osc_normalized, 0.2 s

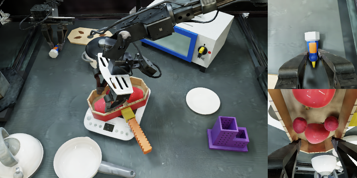R -63 98 66, -13 28 -95, -92 -39 1, 59. L 225 309 16, -59 3 -81, 5 100 0, 17. Camera -425 2 559, 63 2 -77, 1 -100 -2

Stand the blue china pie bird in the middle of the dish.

[0.004, 0.000, -0.007, 0.000, 0.000, 0.000, -1.00, -0.002, 0.000, 0.001, 0.000, 0.000, 0.000, 0.81]
